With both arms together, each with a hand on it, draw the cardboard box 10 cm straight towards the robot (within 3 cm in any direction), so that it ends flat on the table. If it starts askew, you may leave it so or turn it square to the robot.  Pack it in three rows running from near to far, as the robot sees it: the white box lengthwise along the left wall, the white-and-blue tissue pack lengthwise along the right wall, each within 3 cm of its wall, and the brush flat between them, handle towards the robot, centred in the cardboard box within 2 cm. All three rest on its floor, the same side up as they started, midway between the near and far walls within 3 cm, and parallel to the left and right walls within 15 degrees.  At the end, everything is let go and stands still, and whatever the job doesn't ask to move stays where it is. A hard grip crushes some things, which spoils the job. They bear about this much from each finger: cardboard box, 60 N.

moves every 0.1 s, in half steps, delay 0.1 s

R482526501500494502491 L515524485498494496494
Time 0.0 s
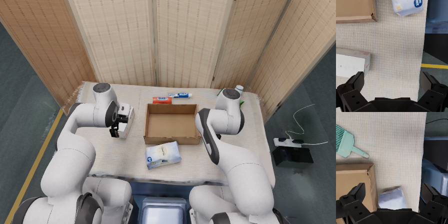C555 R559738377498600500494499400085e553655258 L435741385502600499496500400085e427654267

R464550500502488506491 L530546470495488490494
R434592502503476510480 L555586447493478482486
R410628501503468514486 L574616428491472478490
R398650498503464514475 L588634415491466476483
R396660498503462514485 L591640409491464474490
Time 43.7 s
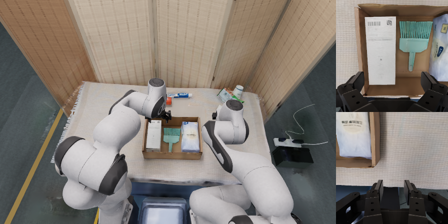C555 R566750373500600500600500498033e565657256 L487754405500600499600500497085e443648302

hold
hold
hold
hold
hold
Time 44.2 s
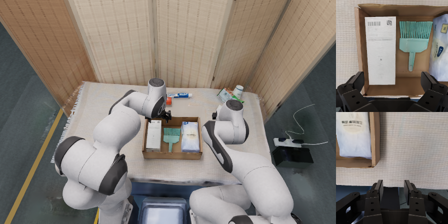C555 R566750373500600500600500498033e565657256 L487754405500600499600500497085e443648302

done
